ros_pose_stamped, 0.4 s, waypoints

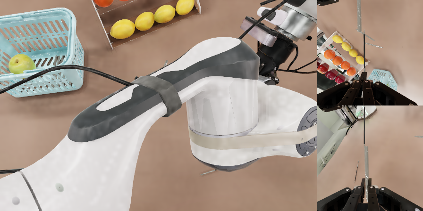R 362 -117 130, -59 48 -65, 81 38 -45, 8. L 339 29 241, 57 50 -65, -82 35 -45, 2. Camera 7 -2 851, 39 14 -91, 8 -99 -12
right_pose: {position: {x: 0.3618, y: -0.1166, z: 0.1304}, orientation: {x: -0.557, y: -0.716, z: -0.011, w: 0.421}}
right_gripper: {position: 0.0080}
left_pose: {position: {x: 0.3389, y: 0.0286, z: 0.2412}, orientation: {x: -0.570, y: 0.709, z: 0.016, w: 0.416}}
left_gripper: {position: 0.0020}

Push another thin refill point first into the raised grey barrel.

right_pose: {position: {x: 0.3617, y: -0.1167, z: 0.1302}, orientation: {x: -0.557, y: -0.716, z: -0.011, w: 0.421}}
right_gripper: {position: 0.0000}
left_pose: {position: {x: 0.3431, y: 0.0378, z: 0.2597}, orientation: {x: -0.577, y: 0.699, z: 0.026, w: 0.422}}
left_gripper: {position: 0.0010}
